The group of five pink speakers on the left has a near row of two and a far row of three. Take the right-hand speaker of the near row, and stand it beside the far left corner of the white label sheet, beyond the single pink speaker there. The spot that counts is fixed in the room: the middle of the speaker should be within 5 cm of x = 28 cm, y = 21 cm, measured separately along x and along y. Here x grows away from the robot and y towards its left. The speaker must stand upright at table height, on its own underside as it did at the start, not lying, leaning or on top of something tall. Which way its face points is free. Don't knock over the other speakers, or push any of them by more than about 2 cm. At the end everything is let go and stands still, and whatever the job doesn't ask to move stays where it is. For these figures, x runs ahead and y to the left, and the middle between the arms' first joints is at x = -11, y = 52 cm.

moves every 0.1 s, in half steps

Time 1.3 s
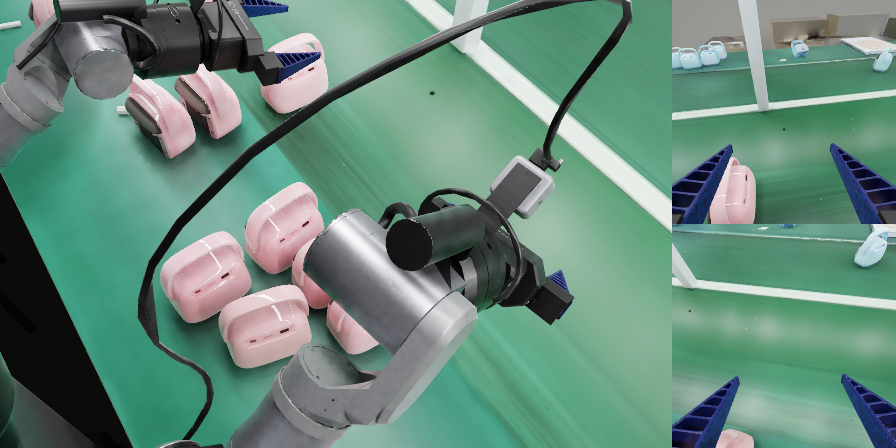C556 R552651342557557559572500430104e473642266 L490649426586523545546503411104e378649359

R476504498495502509460
R452506497489504521460
R435502500486506524469e531484509
R432502498484508526488e538480506
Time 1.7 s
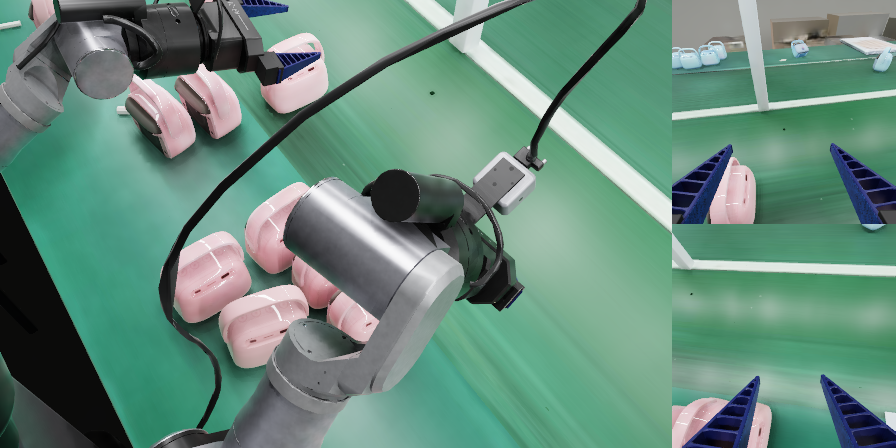C556 R542653340550571550567505426061e476640268 L490649426586523545546503411104e378649359

R450502498487502516500
R449500502489502517500
R436508496484508524500e568458482
R449502502489506517500e581452462
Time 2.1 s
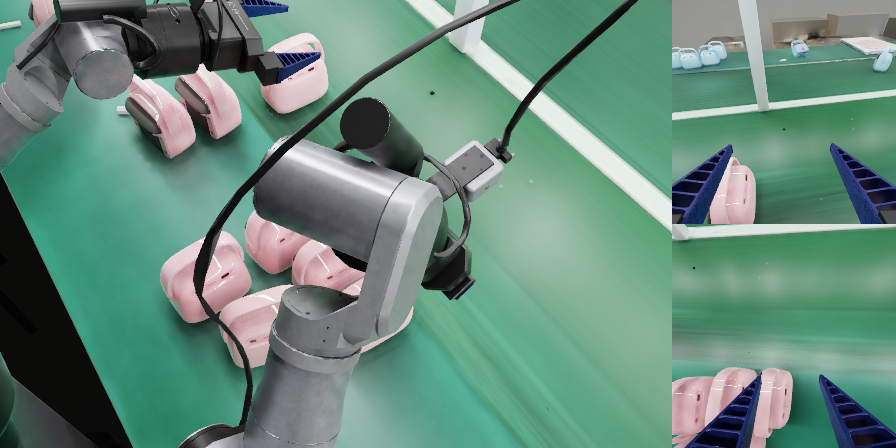C556 R530654340540582542563509423059e485634268 L490649426586523545546503411104e378649359

R457508487482504513500
R434510494480506523500
R459504492484504514500e560430491
R457506493486504514500
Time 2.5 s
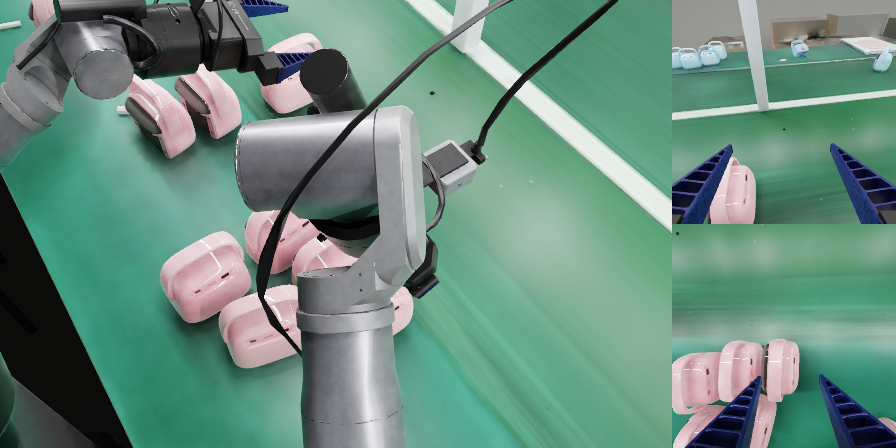C556 R518656338529591531558509419059e500620264 L490649426586523545546503411104e378649359

R438508493483508522500
R454506495483506516500e532444517
R457506493484508514500e523450522
R438508493481510521500
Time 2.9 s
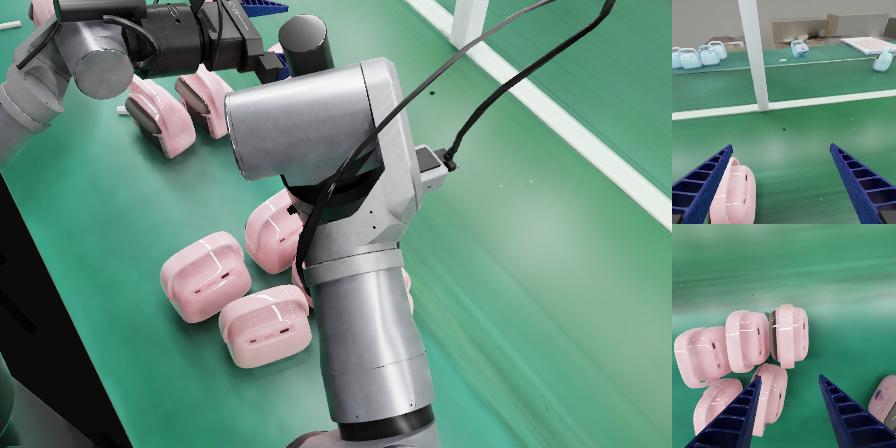C556 R506657337517597518552507415059e506610268 L490649426586523545546503411104e378649359

R454506495485506516500
R454508495484506514500e508470528
R436510492479510519500e507466535
R456506495484508514500
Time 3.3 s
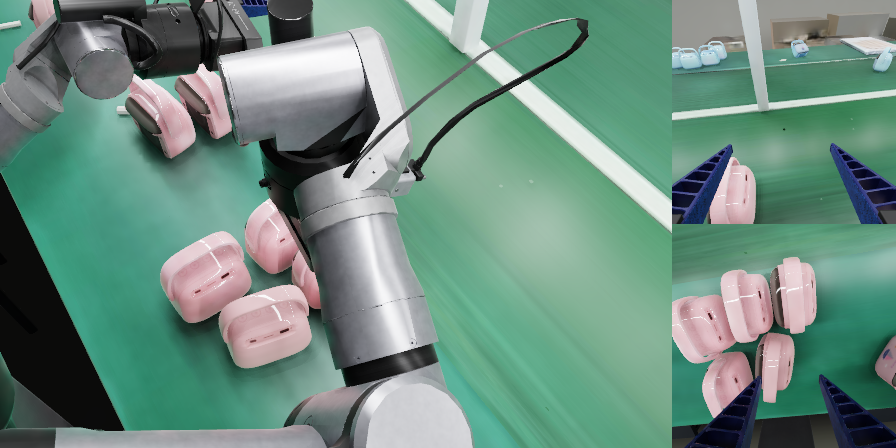C556 R495659336505600505546502411059e506605274 L490649426586523545546503411104e378649359

R456508497493508509500
R448512494495508505500
R446512494495504505500e505484509
R457510493495506503500e509472505
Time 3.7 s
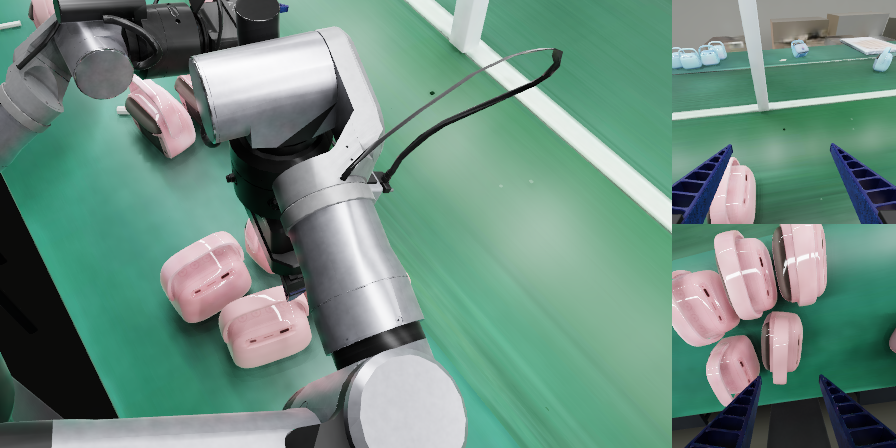C556 R485661335500600501540501408059e506604277 L490649426586523545546503411104e378649359

R480504497
R480506497
R480508499500502500500
R480510499e510472502
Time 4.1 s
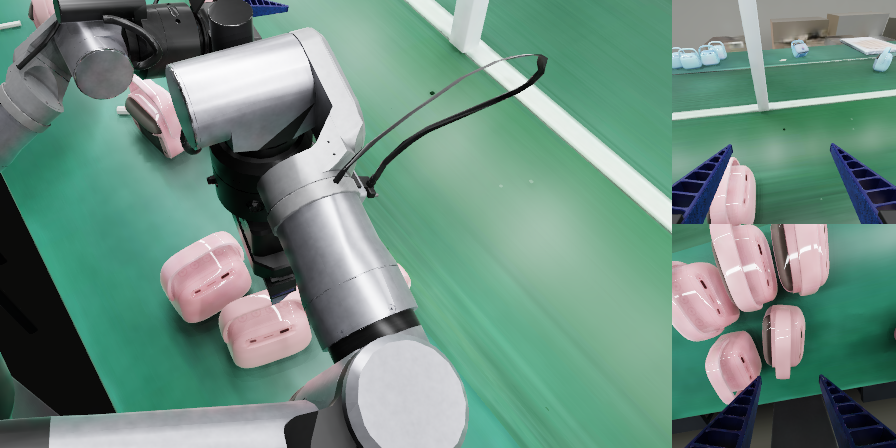C556 R481662335500600500538500408059e506602278 L490649426586523545546503411104e378649359

R482508497500502500500e512460500
R491504495
R486506496500502500500
R486506498
